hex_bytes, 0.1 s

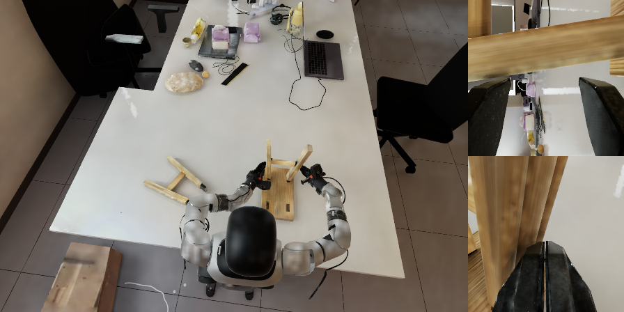R 304 948 521, -50 27 82, 86 2 52, 0. L 152 968 532, 56 15 81, -1 98 -17, 39. Camera 1057, 2 86 52, 100 -3 0

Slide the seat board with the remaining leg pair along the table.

80181E7EC7E9806806FFF7DC8097FE7FB7E48067B8
